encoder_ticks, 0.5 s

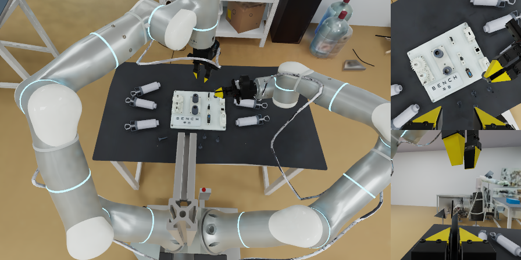R joints 0 -35 11 97 43 31 -109, 555 -77 240, -15 99 -6, 99 15 0, 6. L joints -42 -50 17 69 25 1 -6, 556 -1 339, 0 0 -100, -49 -87 0, 33. Camera -95 20 1034, 49 0 -87, 4 -100 3
2048,1647,2172,3149,2539,2402,803,6,1566,1481,2240,2833,2329,2063,1975,33

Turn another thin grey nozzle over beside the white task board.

2004,1587,2197,3093,2592,2349,756,0,1560,1459,2231,2820,2323,2064,1961,34
